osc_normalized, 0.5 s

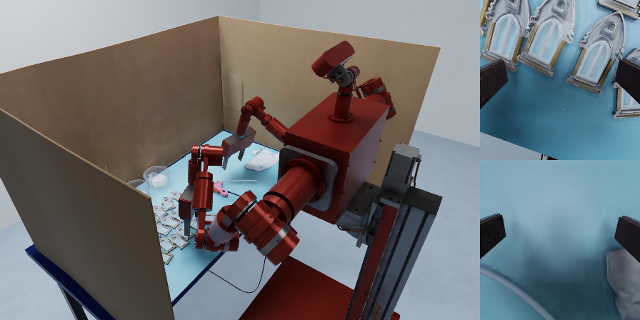R 519 -198 46, 30 -5 -95, -14 -99 0, 94. L 401 195 43, 6 9 -99, 37 -93 -6, 94. Camera -256 804 924, 49 -67 -56, -81 -59 0

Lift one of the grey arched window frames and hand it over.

[0.000, 0.000, 0.000, 0.000, 0.000, 0.000, -1.00, -0.066, -0.447, -0.013, -0.017, -0.157, 0.165, -1.00]
